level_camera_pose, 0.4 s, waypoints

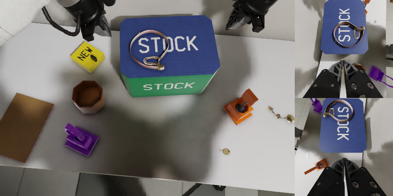R 220 562 444, -34 94 -2, -6 0 100, 0. L -106 563 427, 34 94 2, 6 0 -100, 0. Camera 787, 0 92 40, 100 0 0
R555641361466594498494500600000 L473641357534594502506500400000

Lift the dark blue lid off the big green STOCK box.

R554645360475597499494500600000 L476645356525597501506500400000
